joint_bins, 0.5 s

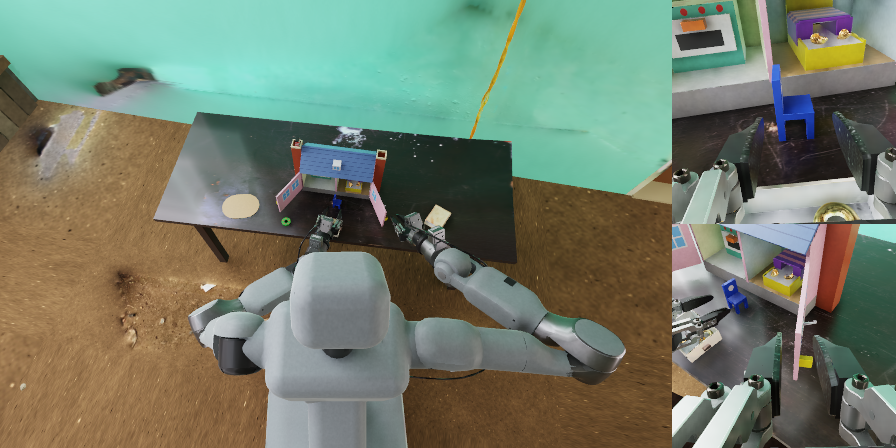R joints 33 -5 -87 135 81 -11 16, 455 -201 191, 78 38 -50, 44 -90 0, 23. L joints 42 -60 30 -99 -39 3 -38, 573 5 38, 93 -28 -26, -29 -96 0, 45. Camera -142 7 1274, 47 -1 -88, 0 -100 1

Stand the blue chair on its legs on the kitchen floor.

128 128 128 128 128 128 128 60 121 125 127 140 124 127 140 115
